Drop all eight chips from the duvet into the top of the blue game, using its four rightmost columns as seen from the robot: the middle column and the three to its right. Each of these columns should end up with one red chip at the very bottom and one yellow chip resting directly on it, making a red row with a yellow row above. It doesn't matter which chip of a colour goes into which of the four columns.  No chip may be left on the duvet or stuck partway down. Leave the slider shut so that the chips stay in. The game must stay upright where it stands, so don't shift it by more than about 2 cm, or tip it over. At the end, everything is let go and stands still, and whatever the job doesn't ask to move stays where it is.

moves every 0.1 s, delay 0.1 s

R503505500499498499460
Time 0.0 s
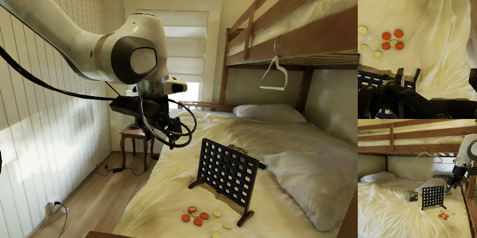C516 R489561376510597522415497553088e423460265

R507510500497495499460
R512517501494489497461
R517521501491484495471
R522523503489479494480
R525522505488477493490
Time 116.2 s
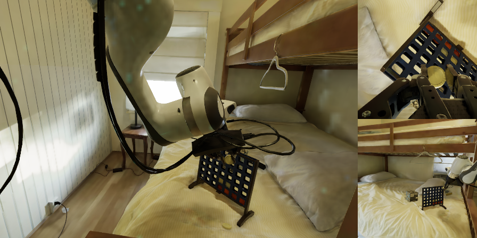C516 R548577384548584527413542525030e452463298

R518477511515518508490
R519479512514518508490
R521483514514518509490
R523487516514519509490
R523495517513518509490
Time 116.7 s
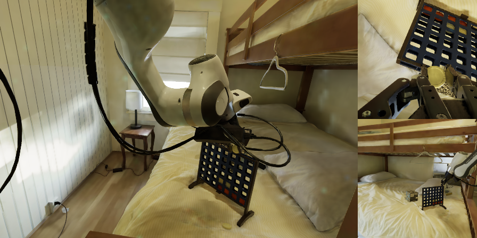C516 R555568389546582533421521557030e453463299

R522500516511516508490
R518503514508512507490
R515506511506510505490
R512507509505508504490
R510507508504507503490
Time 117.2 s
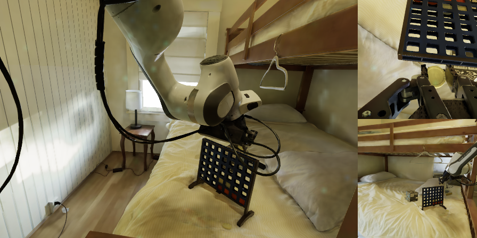C516 R561568394545582536431506572030e456465303

R509506507504505503490
R508505506504504502490
R507506505503503501490
R507506504502502500490
R506504503
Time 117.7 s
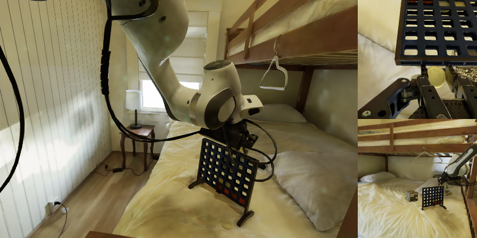C516 R563571395544582536436501577030e459467306

R505501503
R504499502
R504498502
R504497501
R504497501
R503498501
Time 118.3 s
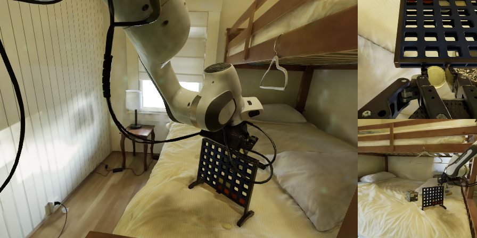C516 R563573396544582536437500577030e460468307

R502499501
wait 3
R500502499
R499504499
R499506499
R499507498
R498507498499499501490
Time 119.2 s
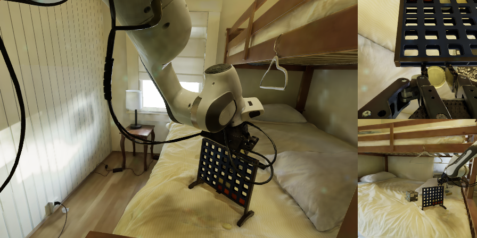C516 R564573396545582536437500578030e460468307

R498507497
R498504498
R498502498
R498501498
R498500498
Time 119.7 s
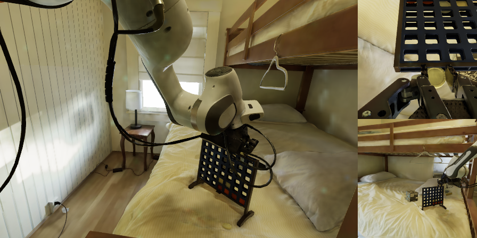C516 R564575396544582536437499578030e461469308

R499500498
R499500498
R498500498
R498500498
R498500499
R498500499
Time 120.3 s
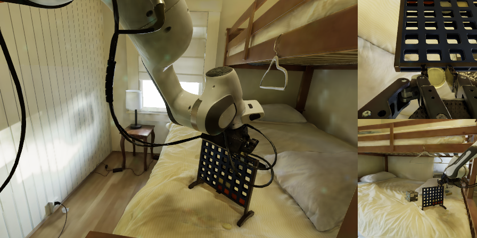C516 R564575396544582536436500577030e461469308

R498500499
R498500499
R498500499
R498500498499500500522
R498501498499500500522
R498500499499500500522
R498500499499500500514
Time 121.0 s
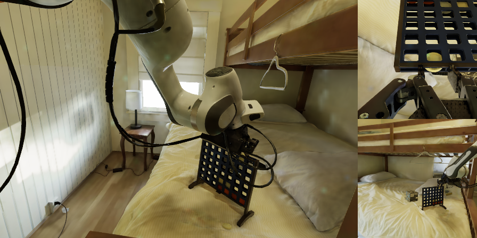C516 R564575396544582536436500577042e461469308

R496496496498498500505
R493492494496496499500
R489490488492490498500
R485487484488486497500
R482489480485482497500
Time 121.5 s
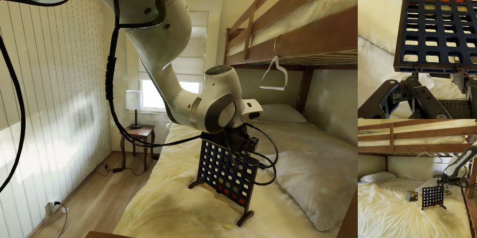C516 R563575395543583536434502575052e460468307

R482492477483480496500
R483498477482478496500
R484503477482478496500
R487508478482478496500
R489510479482477495500
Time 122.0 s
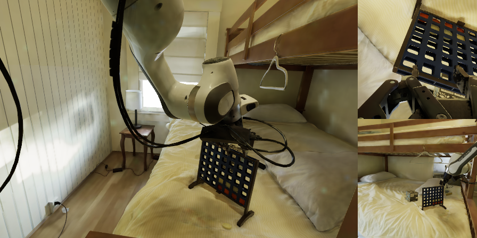C516 R556574389538589527416520551052e456465303

R492512481482477495500
R494514482482477495500
R497515483482478495500
R499516485482478495500
R501517488482478495500
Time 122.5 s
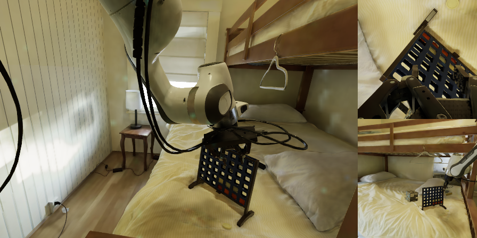C516 R552580384535592517407532519052e456465302

R503520490482477495500
R505522493482477495500
R506523495482477496500
R507523497482478496500
R508522499482478495500
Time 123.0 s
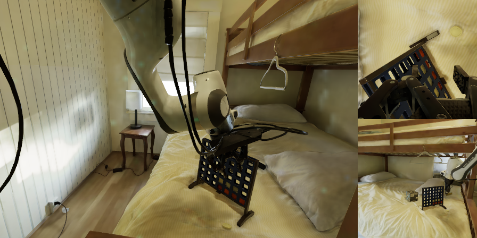C516 R550587378536593507408537484052e457466304

R509522501482477495500
R509522502482477495500
R510522502482477495500
R511522502482477494500
R510522503482477494500
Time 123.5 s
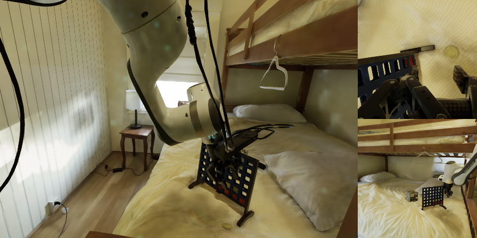C516 R550595376539592497419533451052e460468308

R510522503482478494500
R509522503482478494500
R508522503482478494500
R508522503482477495500
R507522503482477495500
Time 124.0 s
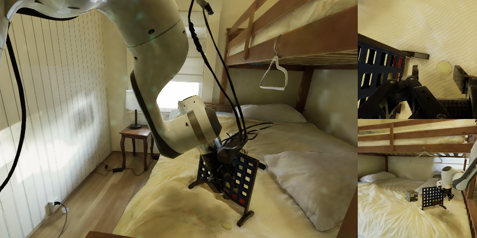C516 R549604374546588488439522424052e462472313

R507522503482477495500
R506522503482477494500
R506523504482477494500
R505524504483477494500
R505524504483477495500
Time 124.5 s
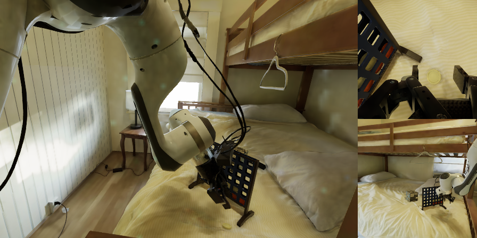C516 R548611372554582483465504407052e464475318

R505524504483477495500
R506525505482477495500
R506525506482477495500
R507526507483478495500
R507526508484479495500
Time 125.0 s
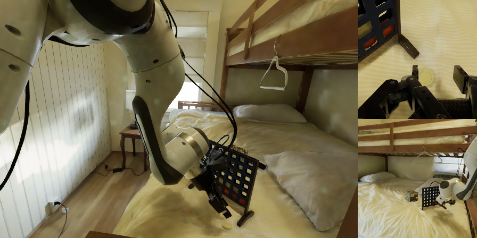C516 R548620370563576482492483402052e465479324

R508524508487481496500
R509522509489484496500
R509519509492488497500
R510517509495491498500
R509516508497494498500
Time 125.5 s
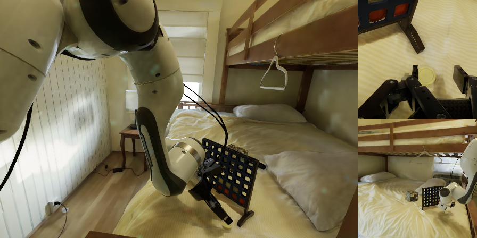C516 R549627370569571483510468406052e466484330

R508515507499496499500
R507512507
R505512506
R504513506
R503514505
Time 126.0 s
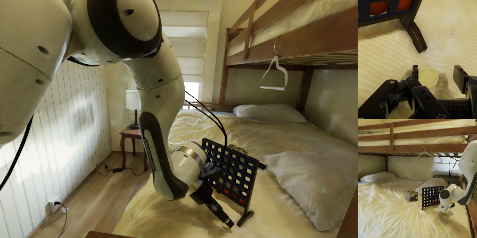C516 R550630370570570483513465407052e467487332

R502515505
R502513506
R502511507
R503509508503500499500
R503507508503500499500
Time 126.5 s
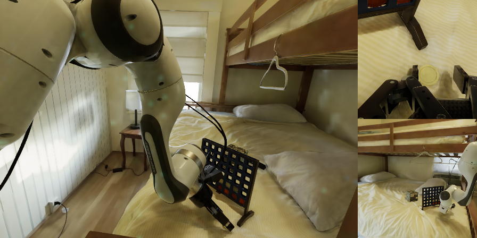C516 R550632369570570483513464408052e467488333

R502507507
R501505506
R499505504
R498505503
R498505502
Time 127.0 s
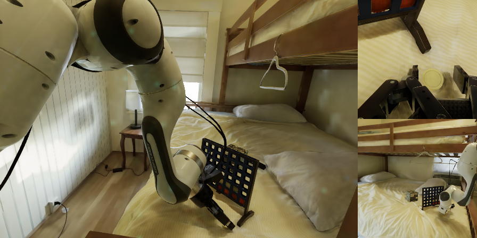C516 R551632370571569484512466407052e467489334

R498505502
R498505502
R498505502
R498505502
R498505502
R498505502
R498505502
R498500503504500501500
R498496505507501501500
R498496504507500502485
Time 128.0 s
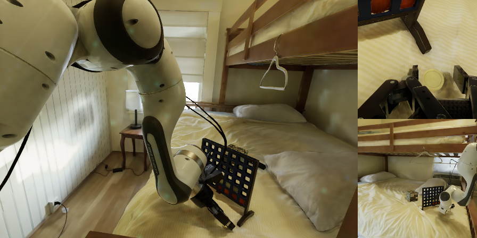C516 R551632370571569485512467406052e467489334

R497495504505500502485
R497497500502500501489
R499498496
R499499495
R499501494
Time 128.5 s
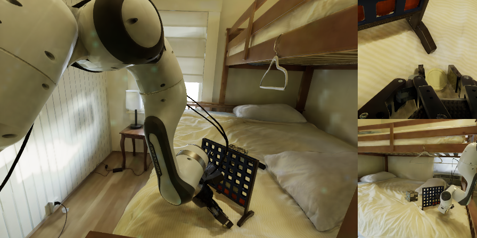C516 R551633372570570489513472405037e468489334

R499501494
R499501494
R499501494
R499501494
R499501494
R499501494
R499501494
R499501494
R498501494
R498501494
R498501495
R498501495
R498501495
R498501496
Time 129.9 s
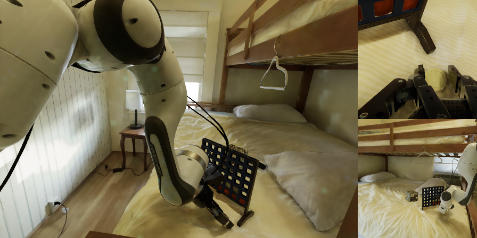C516 R551633372570570489513472405037e468489334

R498501496
R497501497
R497501497
R497500497
R497500498
R497500498
R497500499
R497500499
R497500499
R497500499
R497500500
R497500500
R497500500
R497500500
R497500500
R497500501
R497500503
R497500503
R497500503
R497500503
R497500503
R497500503
R497500503
R497500503
R497500503
R497500503
R497500503
R497500503
R497500503
R497500503
R497500503
R497499503
R497499503
R497499503
R497499503
R497499503
R497499503
R497499503
R497499503
R497499503
R497499503
R497499503
R497499503
R497499503
R497499503
R496497503
R496495503
R496495503
R496495503
R496495503
R496495503
R496495503
R497495503
R499495502
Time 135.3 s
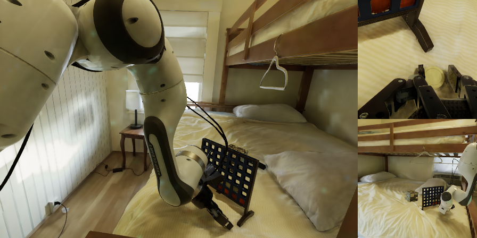C516 R550633371570570488512472405037e468489333

R501496501
R503496501
R504496500
R504496500
R504496500
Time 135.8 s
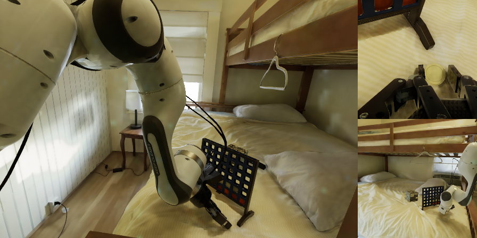C516 R549633371570571488512472405037e468488333

R504497500
R503498499
R503499499
R502500499
hold
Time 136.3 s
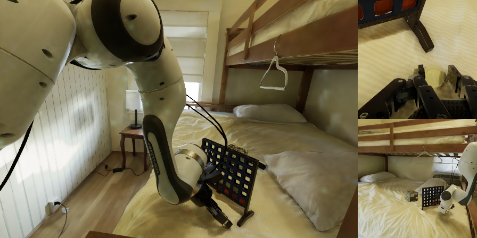C516 R550632371570570488512472405037e467488333

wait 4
R500502501
R500503501
R500504500
R500504500
R500504500
R500504500
R500504500
R500504500
R500504500
R500503501
R501502501
R501501502
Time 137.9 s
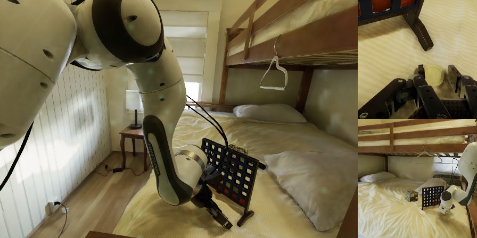C516 R550633371570571488512471405037e468488333

R501500502
R501500503
R501499503
R501499503
R501500502
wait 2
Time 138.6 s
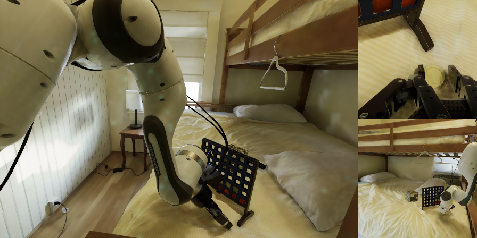C516 R550633371570571488512472405037e468489333

hold
hold
hold
hold
hold
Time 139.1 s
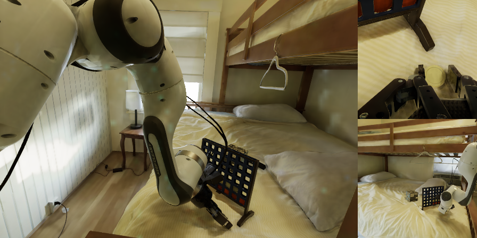C516 R550633371570570488512472405037e468489333

R501500500500500500463
R501500500500500500463
R501500500500500500467
R500500500500500500470
R500500500500500500470
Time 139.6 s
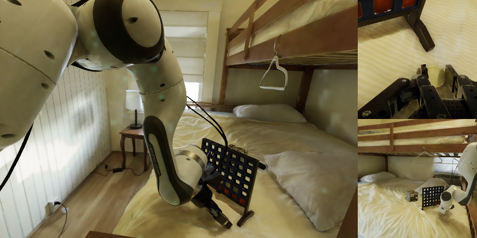C516 R550633371570570488512472405029e468489333

R500500500500500500470
R499494500502502501490
R497489500504504501490
R497481499508510502490
R496474498511514503490
R496468497514518504490
R497465496516521505490
R497466493517522505490
